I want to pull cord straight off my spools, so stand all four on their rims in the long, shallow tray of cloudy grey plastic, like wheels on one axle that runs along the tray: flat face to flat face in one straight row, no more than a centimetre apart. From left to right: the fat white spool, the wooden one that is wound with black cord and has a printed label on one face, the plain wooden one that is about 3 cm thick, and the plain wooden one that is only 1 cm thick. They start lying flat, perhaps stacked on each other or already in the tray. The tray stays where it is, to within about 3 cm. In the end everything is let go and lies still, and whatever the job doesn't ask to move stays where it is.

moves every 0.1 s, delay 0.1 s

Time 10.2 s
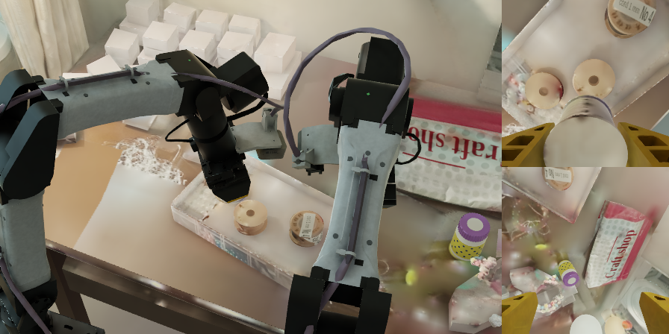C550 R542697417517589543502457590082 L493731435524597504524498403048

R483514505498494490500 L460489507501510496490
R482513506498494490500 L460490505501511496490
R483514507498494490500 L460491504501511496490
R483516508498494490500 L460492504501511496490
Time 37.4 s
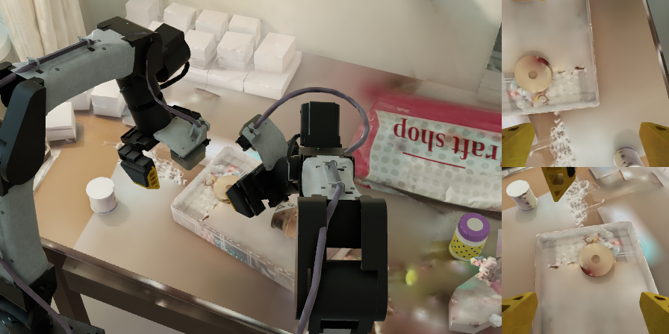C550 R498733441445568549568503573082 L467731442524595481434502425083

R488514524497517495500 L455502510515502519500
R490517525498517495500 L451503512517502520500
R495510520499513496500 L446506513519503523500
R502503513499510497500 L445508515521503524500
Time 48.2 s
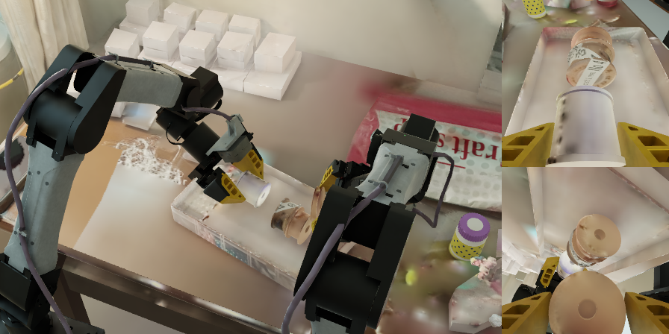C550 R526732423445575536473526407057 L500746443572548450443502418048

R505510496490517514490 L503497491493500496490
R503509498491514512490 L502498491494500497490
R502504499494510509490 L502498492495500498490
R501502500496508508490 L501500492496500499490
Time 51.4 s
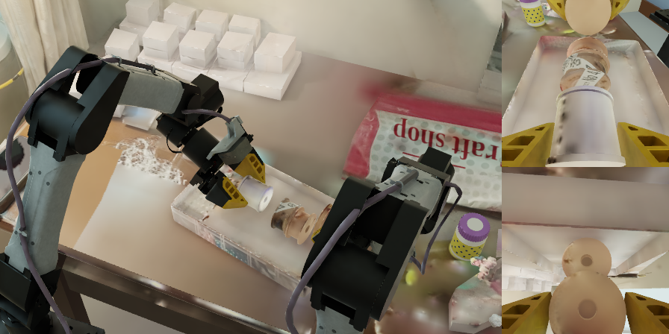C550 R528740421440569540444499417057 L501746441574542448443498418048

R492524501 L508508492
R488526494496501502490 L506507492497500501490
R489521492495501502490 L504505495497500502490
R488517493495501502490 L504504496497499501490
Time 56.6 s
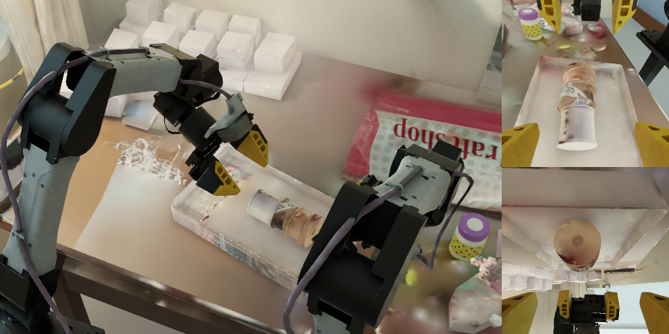C550 R529733418439570538443494418082 L500733440572542445442492419075

R505489506506499498500 L498486508506499496500
R504489506506499498500 L498486508505499496500
R504489506506499498500 L498486508505499496500
R503491504504499498500 L498486508505499496500
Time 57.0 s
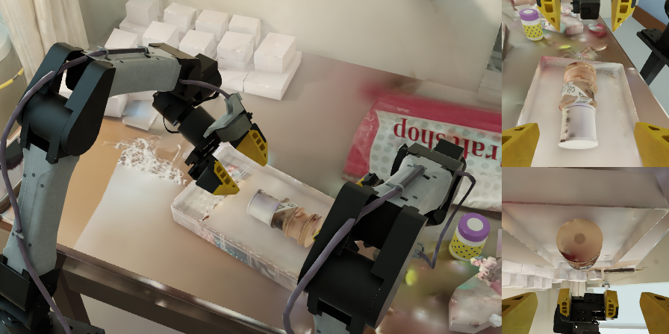C550 R530732418440570539443497418082 L500733440572542445442493419075

R502495502 L499487507505499496500
R501498501 L500488504504500497500
L501491502503500498500
L501495501
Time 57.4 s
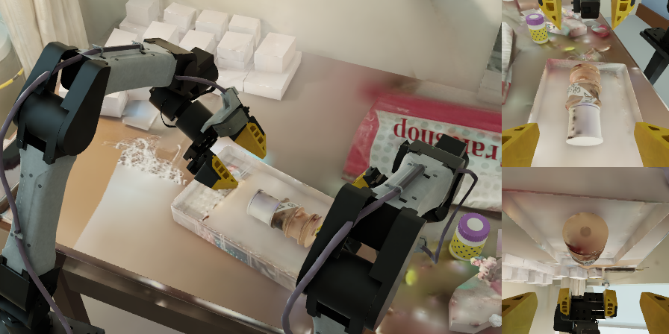C550 R531730419440570540444500417082 L499731442574542447443497418075

hold
hold
hold
hold
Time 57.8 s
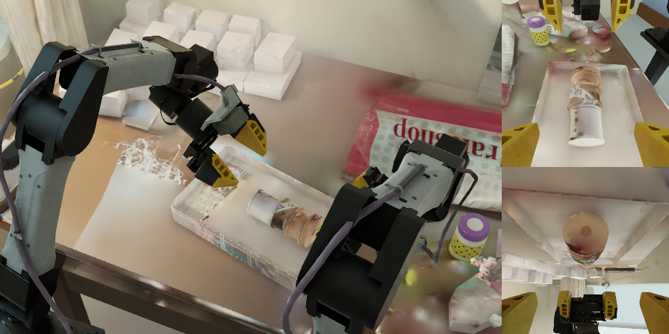C550 R531730419441570540444500417082 L499729442574542447443499418075

hold
hold
hold
hold
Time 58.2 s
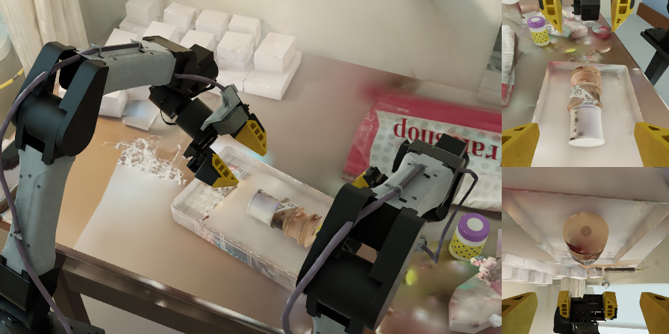C550 R531730419441570540444500417082 L499729442574542447443499418075

hold
hold
hold
hold
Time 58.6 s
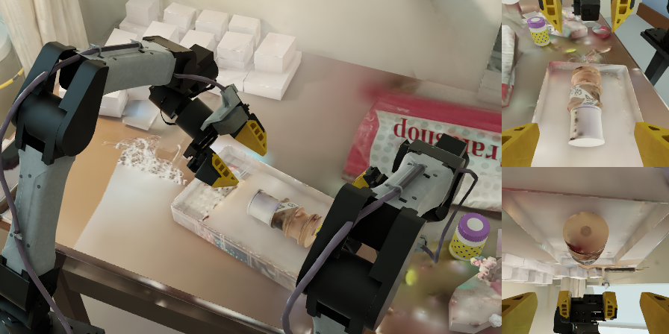C550 R531730419441570540444500417082 L499729442574542447443499418075

hold
hold
hold
hold
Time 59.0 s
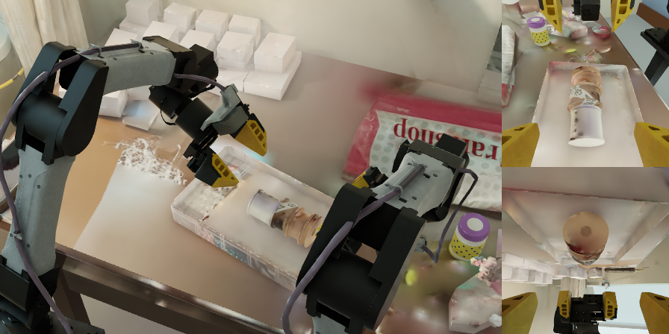C550 R531730419441570540444500417082 L499729442574542447443499418075

done
